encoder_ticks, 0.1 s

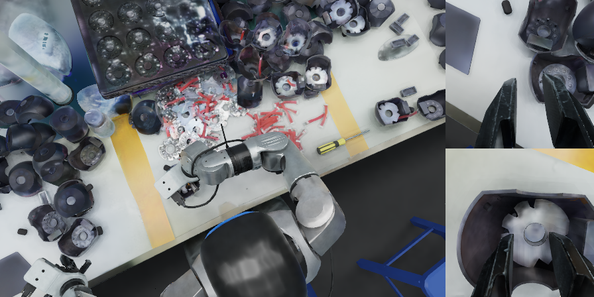R joints -61 -12 63 -4 -2 68 60, 217 58 23, -9 33 -94, 98 20 -2, 27. L joints 43 57 53 -26 -90 51 23, 177 387 98, 63 31 -71, 45 -90 1, 18. Camera 102 8 958, 15 -8 -99, -47 -88 0
1359,1912,2765,2005,2029,2816,2735,27,2537,2697,2655,1752,1019,2631,2313,18

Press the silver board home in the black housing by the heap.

1339,1887,2754,1954,2034,2855,2757,27,2537,2697,2655,1752,1019,2631,2313,18
